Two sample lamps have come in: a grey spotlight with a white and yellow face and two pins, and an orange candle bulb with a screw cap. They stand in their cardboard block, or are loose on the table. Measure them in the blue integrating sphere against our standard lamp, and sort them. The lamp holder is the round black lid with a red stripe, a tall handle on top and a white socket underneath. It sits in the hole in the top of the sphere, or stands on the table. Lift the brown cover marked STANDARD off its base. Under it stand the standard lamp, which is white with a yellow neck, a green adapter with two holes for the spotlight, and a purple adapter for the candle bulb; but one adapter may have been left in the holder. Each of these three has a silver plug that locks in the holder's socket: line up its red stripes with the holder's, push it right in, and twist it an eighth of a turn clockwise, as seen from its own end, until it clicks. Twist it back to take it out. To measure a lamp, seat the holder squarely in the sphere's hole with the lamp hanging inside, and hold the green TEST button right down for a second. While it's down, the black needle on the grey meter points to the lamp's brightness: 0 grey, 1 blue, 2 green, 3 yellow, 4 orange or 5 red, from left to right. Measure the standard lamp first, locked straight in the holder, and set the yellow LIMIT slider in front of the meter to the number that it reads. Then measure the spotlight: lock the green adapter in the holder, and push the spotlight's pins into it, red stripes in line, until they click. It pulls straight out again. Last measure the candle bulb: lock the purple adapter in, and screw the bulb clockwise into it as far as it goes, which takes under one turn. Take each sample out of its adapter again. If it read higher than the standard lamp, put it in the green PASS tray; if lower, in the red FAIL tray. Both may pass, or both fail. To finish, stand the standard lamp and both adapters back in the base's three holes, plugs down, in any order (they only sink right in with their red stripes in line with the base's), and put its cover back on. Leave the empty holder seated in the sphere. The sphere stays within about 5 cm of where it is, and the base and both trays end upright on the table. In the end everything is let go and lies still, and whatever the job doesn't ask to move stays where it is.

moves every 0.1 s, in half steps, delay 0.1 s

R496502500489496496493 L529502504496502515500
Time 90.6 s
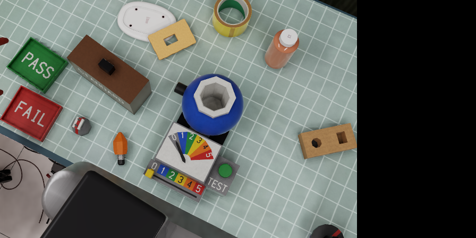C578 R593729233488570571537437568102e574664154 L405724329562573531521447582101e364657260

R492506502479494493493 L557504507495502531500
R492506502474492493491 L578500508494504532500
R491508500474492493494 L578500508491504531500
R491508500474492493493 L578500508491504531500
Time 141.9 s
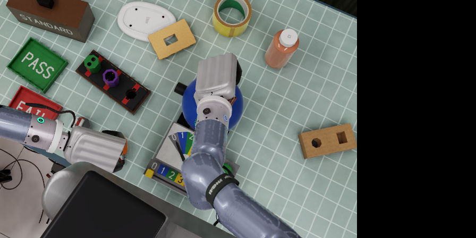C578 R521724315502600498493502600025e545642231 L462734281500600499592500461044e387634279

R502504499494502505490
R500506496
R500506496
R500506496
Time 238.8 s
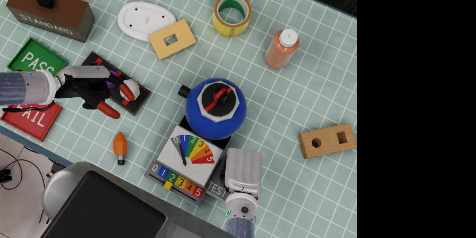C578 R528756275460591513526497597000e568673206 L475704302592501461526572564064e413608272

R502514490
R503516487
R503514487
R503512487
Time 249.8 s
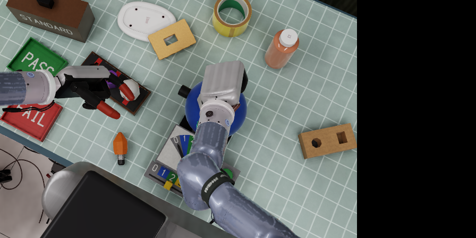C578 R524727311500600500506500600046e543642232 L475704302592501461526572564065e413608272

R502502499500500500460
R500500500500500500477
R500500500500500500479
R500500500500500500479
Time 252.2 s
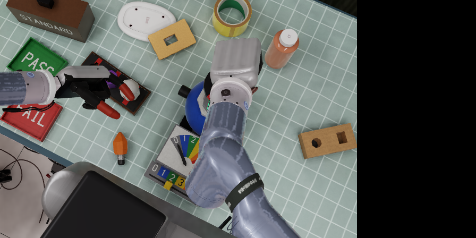C578 R524692308486599498513504599025e545621220 L475704302592501461526572564065e413608272

R501506479497518535490
R499506480497518535490
R501506479496520533490
R499506480495518534490
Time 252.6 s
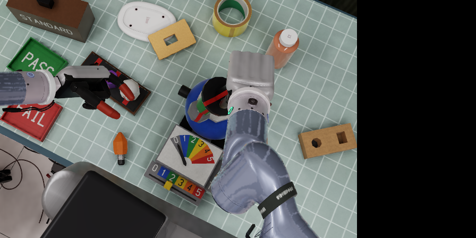C578 R524694303459591499527513595025e552622215 L475704302592501461526572564065e413608272

R499506480495518536490 L505500502
R499504480497520535490 L510500502
R501506479497520535490 L513502500499502498500
R499506480497518535490 L513502500
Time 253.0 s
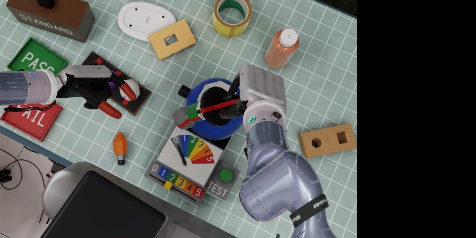C578 R524696298438578503536525590025e558624210 L477704302592501461527572564065e414608272

R501506479497518535490 L513502500
R499504480497520535490 L513500500
R499504480497520535490 L513502500499502498500
R499506480497518535490 L513502500
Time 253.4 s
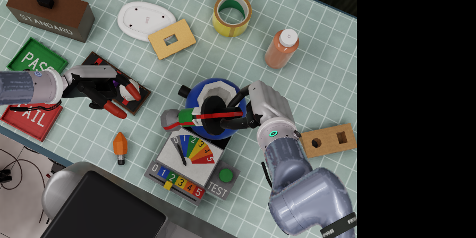C578 R525698294423563510540536584025e564627205 L479704302592500461527572564065e415609273

R499506480497518535490 L515502499500504500500
R500504482497520535490 L516500501
R500504482497520535490 L513502500
R499504480497520535490 L513502498499502498500
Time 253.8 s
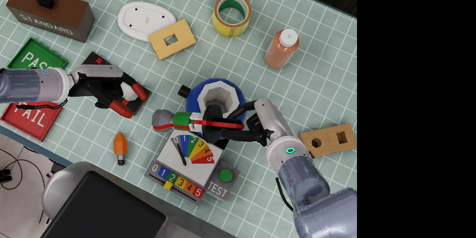C578 R525700289411541521541550576025e569631198 L482705302591500459529572563065e417610274

R499506480497520535490 L513502500
R497504481497518535490 L514502502
R498504483496518533490 L513502500499502498500
R498502487498516528490 L512502501
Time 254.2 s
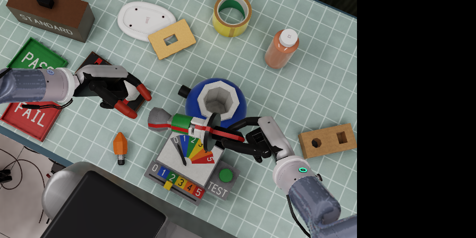C578 R525702285408520533538562568025e574636191 L484705302591499458530572563065e418611275

R499502489500512522490 L511500499
R497500490499510521490 L508500498
R498500492499512521490 L508500498
R498498492499512521490 L509502500500502500500
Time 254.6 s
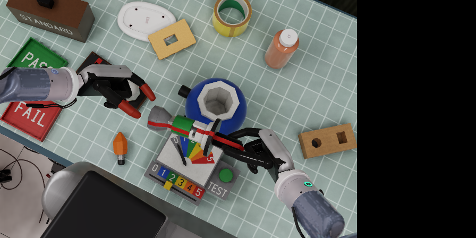C578 R525704282408509539534568565025e576640187 L485705302591498458531572562065e419611275

R499498494500508518490 L508502498
R499496498501504511490 L504500500
R499494503
R498494505
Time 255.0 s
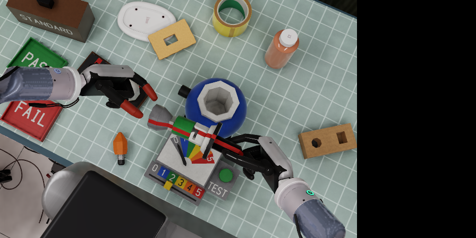C578 R525704280410501543531572562025e577643184 L486705302590498457531572562065e419612275

R498494505
R500494504
R500494504
R499496503
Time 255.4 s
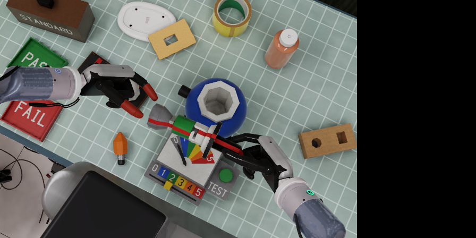C578 R525704281410500543530572562025e577643184 L486705302590498457531572562065e419612275

hold
hold
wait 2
L506504486494496496500
L511506477488494495500
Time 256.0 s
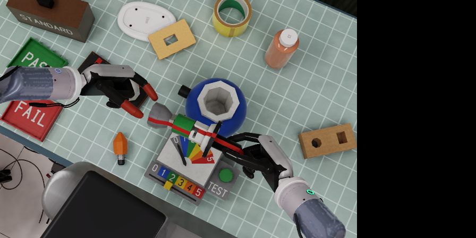C578 R525704281410500544530572563025e577643184 L487705301590497458531572562065e419612276

L512508474485492496500
L509506482490492498500
L509504487495496498500
L512500492
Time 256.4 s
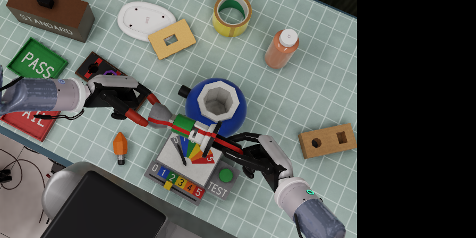C578 R525704281410500544530572563025e577643184 L489706297592492462531576558065e420612276

L513500494
L512500492
L512500492
L508500494
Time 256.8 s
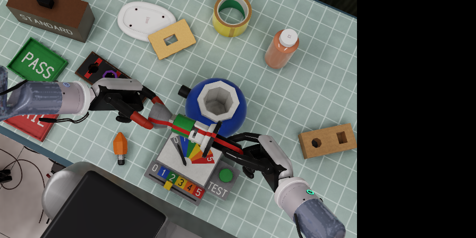C578 R525704281410500544530572563025e577643184 L491706296592492462531576558065e420612276

L503502496498500501460
L500502500498500501460
L498502501500500500460
L498500501500500500461
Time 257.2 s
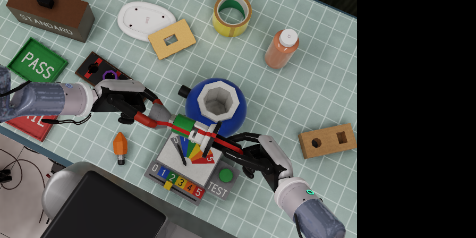C578 R525704281410500544530572563025e577643184 L492706296592491462531576557045e421612276

L500500500500498500461
hold
hold
hold
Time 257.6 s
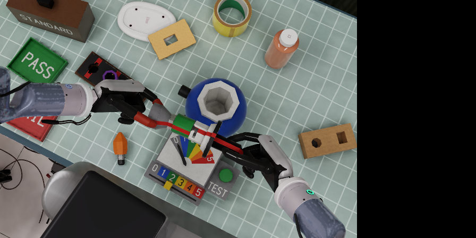C578 R525704281410500544530572563025e577643184 L492706296592491462530576557045e421612276

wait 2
L495500503
L489500505
L486502507
L486502507
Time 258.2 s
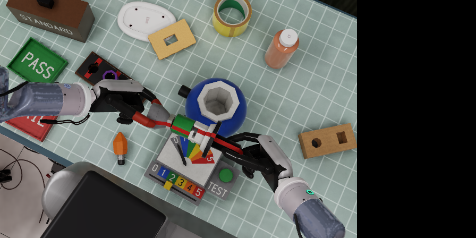C578 R525704281410500544530572563025e577643184 L491706296592491462531576557045e420612276

L486502507
L486502507
L486500507
L486500507
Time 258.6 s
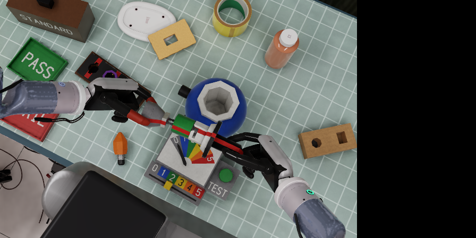C578 R525704281410500544530572563025e577643184 L488706297592491462530576557045e419613276

L487500509
L492500506
L497500504
hold
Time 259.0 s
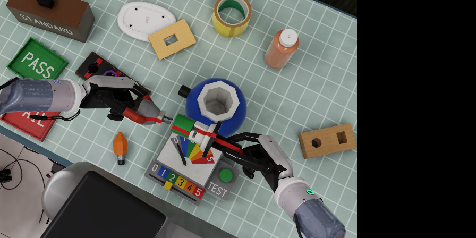C578 R525704281410500544530572563025e577643184 L487706298592491462530576557045e418613276

hold
L471508510504508504490
L444518519509516509490
L441520520509514509490
L445522516512518510490
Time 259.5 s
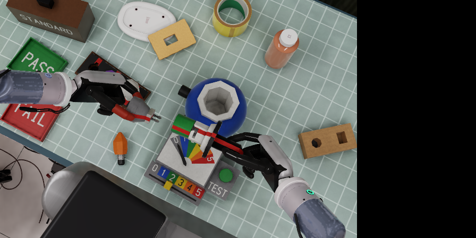C578 R525704281410500544530572563025e577643184 L479709300589497455532575558045e417614277

L440526514515524513490
L453520512512518510490
L453520512512518510490
L444524512515524513490
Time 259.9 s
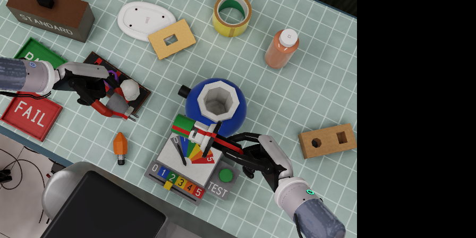C578 R525704281410500544530572563025e577643184 L470713302582507444535572560045e416616279

L451522513512518510490
L453522512512514510490
L444526512516518510490
L444524514516514510490
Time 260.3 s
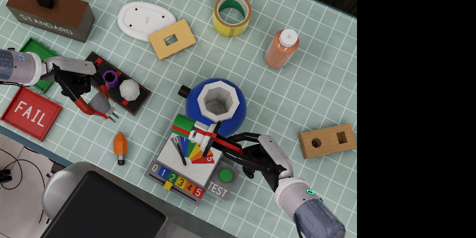C578 R525704281410500544530572563025e577643184 L457718305571522433538568563045e413619281

L446522513517510507490
L440524514522510505490
L440524519522506505490
L442522518523502502490
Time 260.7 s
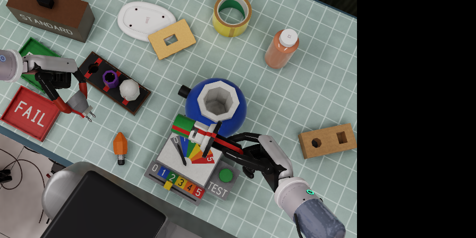C578 R525704281410500544530572563025e577643184 L445723308564535432541559569045e407621281

L441524516527500500490
L449520514521498498490
L451520513522494496490
L444522517530494494490
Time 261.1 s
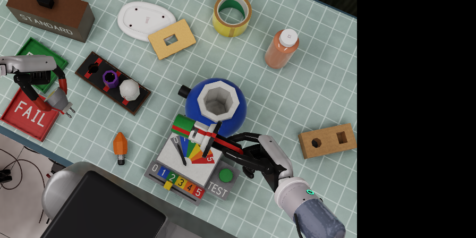C578 R525704281410500544530572563025e577643184 L435728311563547438542547578045e398624279

L459516511520492495490
L461516511521492492490
L453520512530494489490
L460518509518490491490
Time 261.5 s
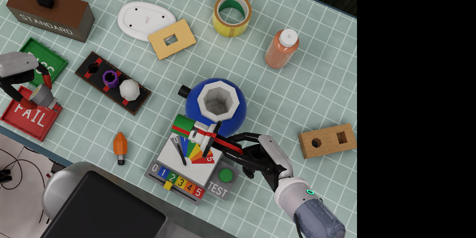C578 R525704281410500544530572563025e577643184 L424732314566556450541529586045e388630277

L465518511520492490490
L456526515531496491490
L460524509520492495490
L478536504513494494490
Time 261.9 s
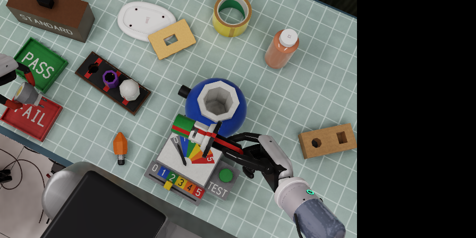C578 R525704281410500544530572563025e577643184 L414737316571560464537511592045e378643274

L479552508515498495490
L475564503513496496490
L488540504509498496490
L498532501
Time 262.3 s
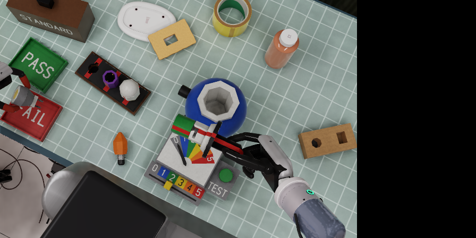C578 R525704281410500544530572563025e577643184 L410746318573562470536502593045e374654273

L501534502
L502536499
L503528501
L503524501
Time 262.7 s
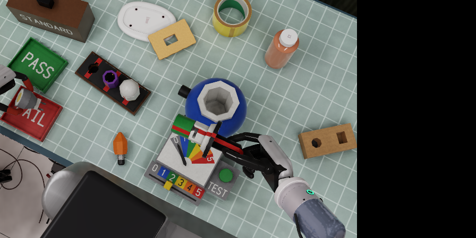C578 R525704281410500544530572563025e577643184 L410753318573561471536501593045e374662272

L500520500
L500516500
L500514500
L501514502
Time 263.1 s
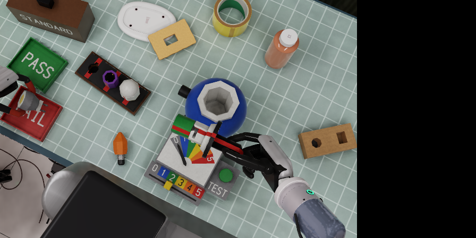C578 R525704281410500544530572563025e577643184 L410756318573561471536501593045e374666271

L501516502
L500512500
L500506500
hold
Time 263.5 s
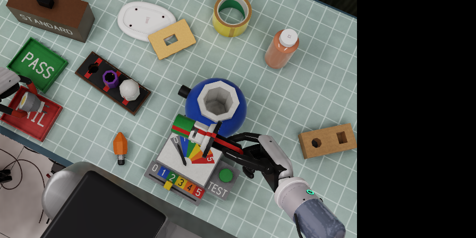C578 R525704281410500544530572563025e577643184 L410759318573561471536501593045e375669271

hold
hold
L500514500
L500524500
L502528499
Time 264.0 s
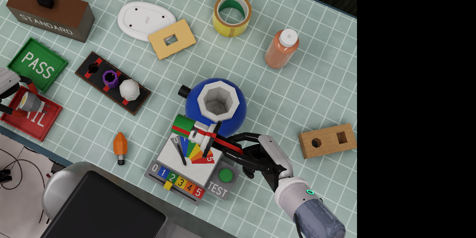C578 R525704281410500544530572563025e577643184 L410760318574561471536501593045e375670270

L502524499
L501518497
L501516497500498500490
L500514500
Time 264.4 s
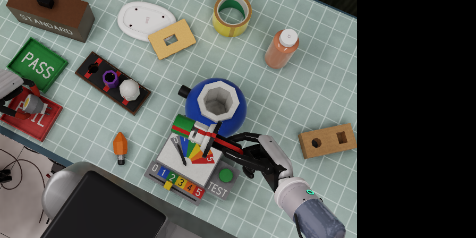C578 R525704281410500544530572563025e577643184 L410765318574561471536501593045e376675269

L500514500
L500514500
L500510500
L500506500500500500527
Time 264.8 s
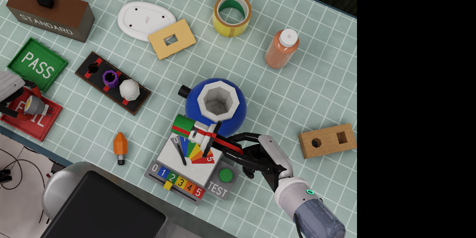C578 R525704281410500544530572563025e577643184 L410767318574561472535501594045e377678268

L499502498500500500527
L501502497498500501519
L501500497500500500506
hold
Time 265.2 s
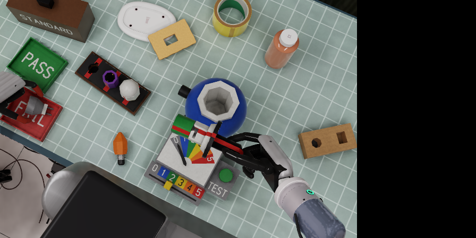C578 R525704281410500544530572563025e577643184 L410768318574561472535501594060e377678268

hold
hold
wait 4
L500480500
L500458500
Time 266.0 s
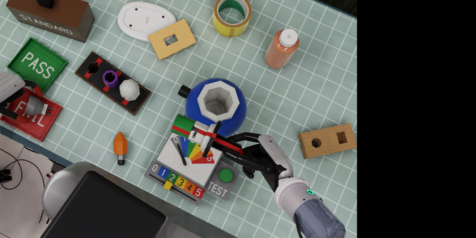C578 R525704281410500544530572563025e577643184 L410767317574561472535501594060e376675269

L502420504
L504396504498498501500
L537402497489492496500
L564420486481486494500
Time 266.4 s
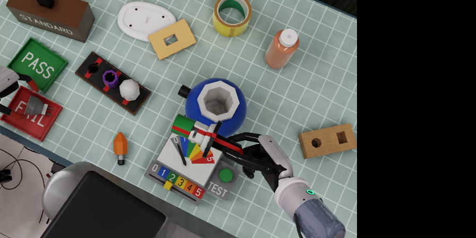C578 R525704281410500544530572563025e577643184 L413749317575560472533503594060e375658272

L574442479478486491500
L564456484480486492500
L560466486481486494500
L538478490487492497500
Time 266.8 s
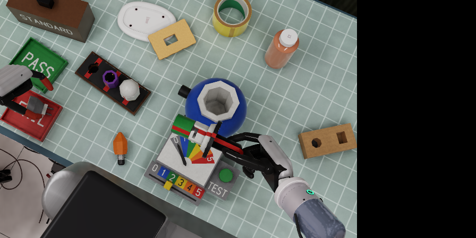C578 R525704281410500544530572563025e577643184 L426741314581552472525514596060e378644275

L538476490489492496500
L547472488485490496500
L565464483480490492500
L540478491488494495500
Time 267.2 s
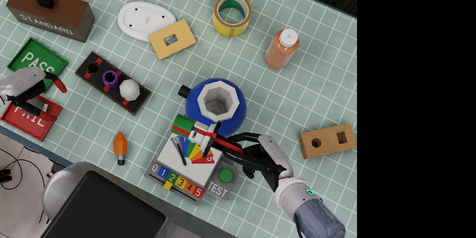C578 R525704281410500544530572563025e577643184 L438734311585545472518525595060e383636276

L538478490487496497500
L549472487482492495500
L565464483480494492500
L539478489487496495500
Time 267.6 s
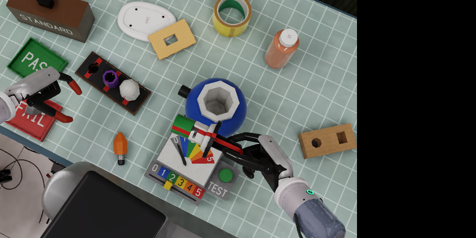C578 R525704281410500544530572563025e577643184 L448729308588538471515535592060e387629277

L538478490487498495500e510476493
L550472489480496492500e514470493
L565464483478498491500
L538478490487500495500
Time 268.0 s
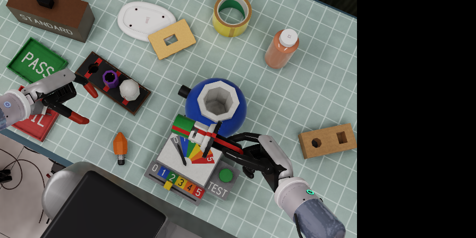C578 R525704281410500544530572563025e577643184 L458724306590530469515546588060e391624276

L538478490487502495500
L549472487480500492500
L558466487479502490500
L556470488478504491496
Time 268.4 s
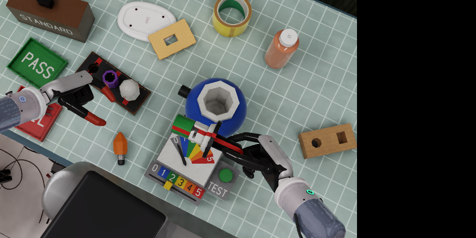C578 R525704281410500544530572563025e577643184 L466719303592521467517555582060e394620275

L558468487478506491500
L552470488480506492500
L550472489480504492500
L554472487478504491500
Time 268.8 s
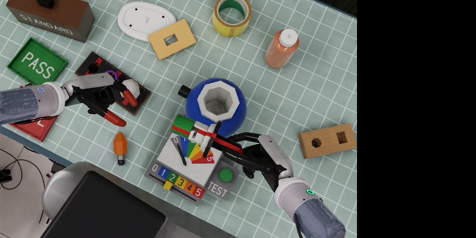C578 R525704281410500544530572563025e577643184 L479712300592507462524568570060e392621275

L554472487480504492500
L529484495489502496500
L523492493494502496500
L527494491492500497500
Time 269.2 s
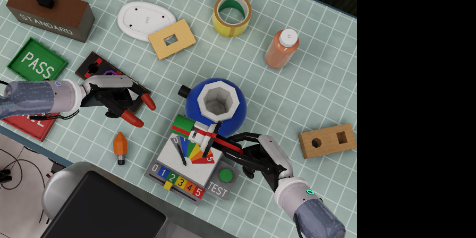C578 R525704281410500544530572563025e577643184 L487708298592499460528573563060e391624277

L530492489495500498500
L521494494496500500500
L515496495
L513498496497500499500
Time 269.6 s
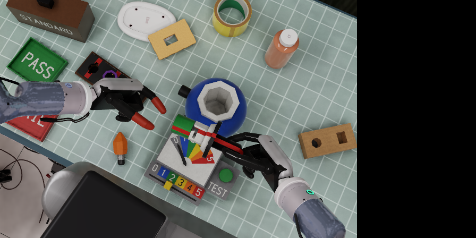C578 R525704281410500544530572563025e577643184 L492707296592497460529575560060e394624278

L512498496
L512498496497500499500
L513496498497500499500
L513498498497500499500
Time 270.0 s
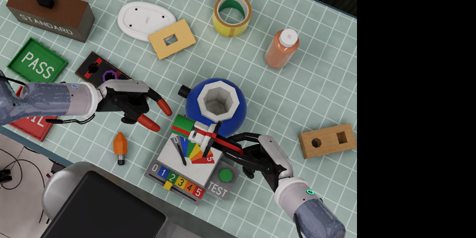C578 R525704281410500544530572563025e577643184 L494706295591495460530575559060e396624279

L506498499
hold
hold
hold
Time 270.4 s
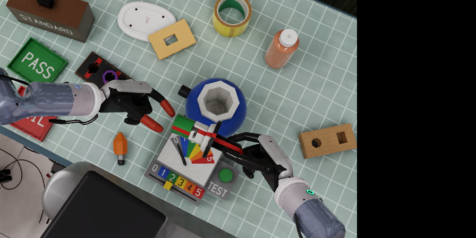C578 R525704281410500544530572563025e577643184 L495706295591494460530576558060e398623279

hold
L512500496
L522498489503500501500
L522496487
L515498490504500503500
L511500495e535478494
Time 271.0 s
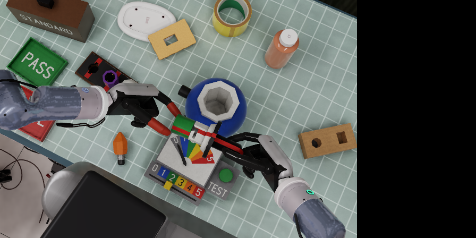C578 R525704281410500544530572563025e577643184 L499705293591495460530575559060e403620279

L511500495
L510502493
L512500492
L512502492
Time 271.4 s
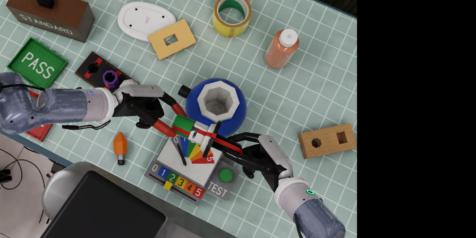C578 R525704281410500544530572563025e577643184 L502705292591496460529575560060e409617279

L508502494
L503502496500500500460
L499502498500498500460
L499502498500500500470
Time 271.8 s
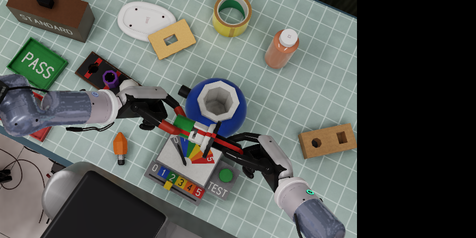C578 R525704281410500544530572563025e577643184 L503705291592496460529575560035e411616278

L499500498500500500470
L499500498500500500470
hold
hold
